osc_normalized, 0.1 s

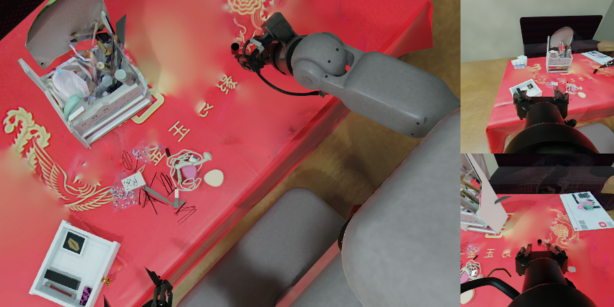R 480 -307 85, 59 1 -81, 2 -100 0, 44. L 293 208 179, 79 -13 -60, -17 -99 -2, 88. Camera 139 88 1353, 15 -16 -98, -72 -69 0

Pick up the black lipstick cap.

[0.009, -0.008, 0.003, 0.000, 0.000, 0.000, -0.01, 0.000, 0.000, 0.000, 0.000, 0.000, 0.000, -1.00]
